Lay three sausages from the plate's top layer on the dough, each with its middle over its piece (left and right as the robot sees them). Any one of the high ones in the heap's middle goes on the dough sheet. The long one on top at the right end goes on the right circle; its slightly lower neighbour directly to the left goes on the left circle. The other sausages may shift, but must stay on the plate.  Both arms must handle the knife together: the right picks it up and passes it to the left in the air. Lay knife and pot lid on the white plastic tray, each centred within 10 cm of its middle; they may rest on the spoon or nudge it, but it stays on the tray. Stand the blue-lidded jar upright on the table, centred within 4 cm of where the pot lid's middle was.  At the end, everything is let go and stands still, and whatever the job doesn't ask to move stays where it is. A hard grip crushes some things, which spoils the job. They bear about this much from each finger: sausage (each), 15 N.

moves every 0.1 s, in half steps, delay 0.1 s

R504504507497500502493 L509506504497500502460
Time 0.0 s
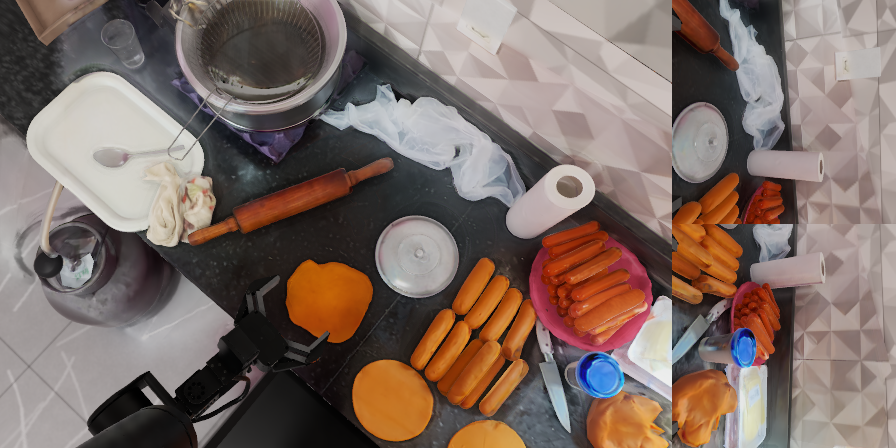C575 R579713207548527584587502450107e506670094 L493712278571526566567502426107e397671184

R510506513493500504493 L517510508494500506460
R524508532485502507495e567540491 L543518520490500511460e486550565
R535512546480502510500e596568500 L562526528485500514465e495582595
R544512576472498512500 L593532537481504519477
R561516587467502515500 L610540550477502524488
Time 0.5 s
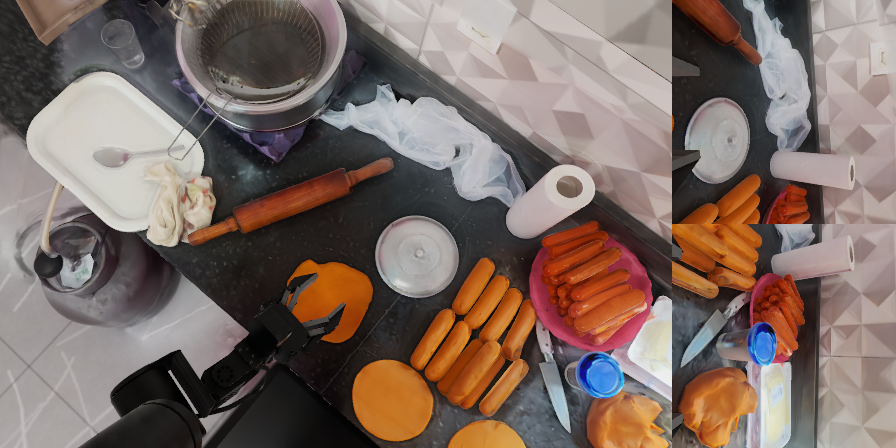C575 R583720212546543577585503448100e518680097 L500721282566542562568501427052e399682196

R572510601464502518500e635684694 L624534560477500524500e660666641
R581508610462504519500e646666760 L630532566477500524500e697638649
R578502604466502516500e664610740 L615522561481502519500
R571494600472502515500e679550693 L601512553485500514500
R560490571479500508500e653510622 L567506536489500509500
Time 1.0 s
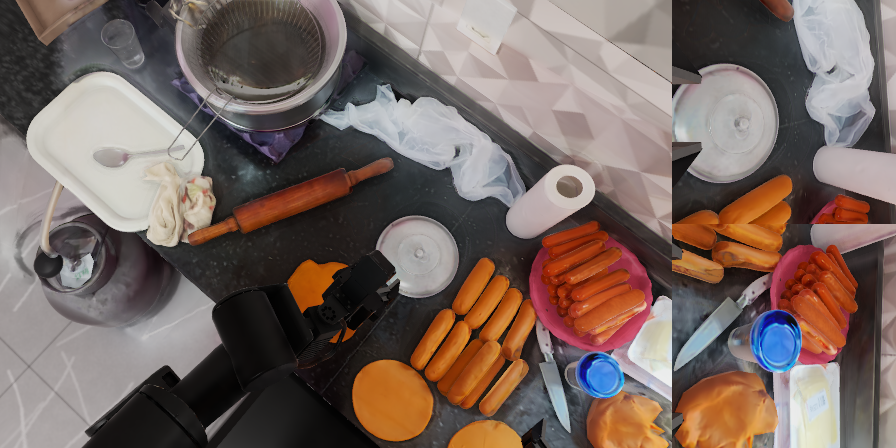C575 R594728229539570560583502444100e542709129 L524735292552569549568501427045e432712223

R549492550483498506500e620492581 L546500521493500504500e557506547
R536490527489498502500e572490548 L521500511e518500529
R519492512 L504500510
L498500504
hold
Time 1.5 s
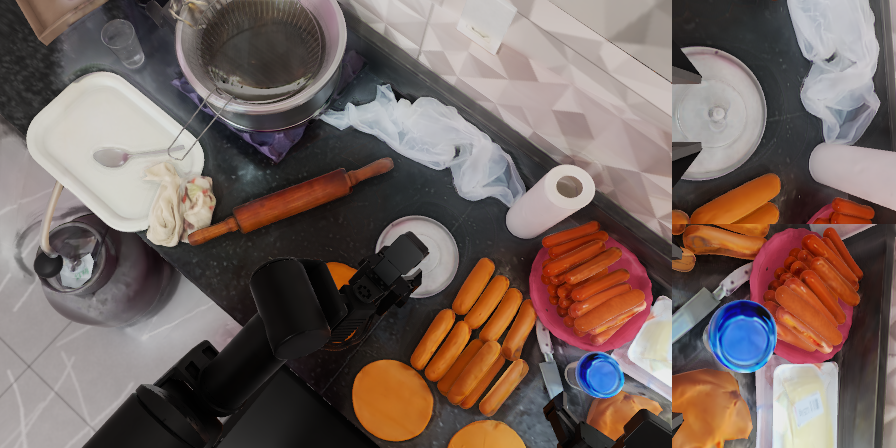C575 R601727237536577553583499445100e561709145 L532735296550573546568500427045e445714231

hold
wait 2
R505506509 L506506506500500500485
R509512515 L512510509500500500485
R523524533e545482486 L523526519500502500490
R531534547e561476488 L533540527e486494546
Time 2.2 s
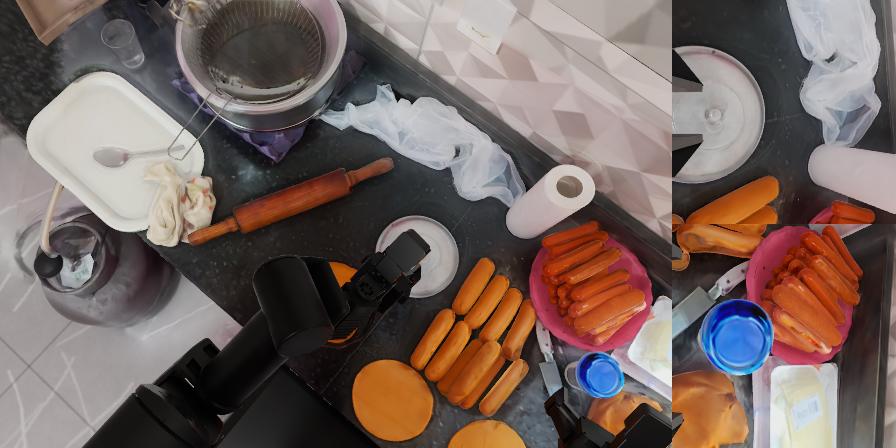C575 R602729240536577554583500444100e563709145 L533737297550573546568500427032e445714233

R537542548 L532548530e486492553
R534540552 L529550532
R525528541 L524536523
R517516527e528486507 L516524514
R509506511e521488496 L509508506e492494521
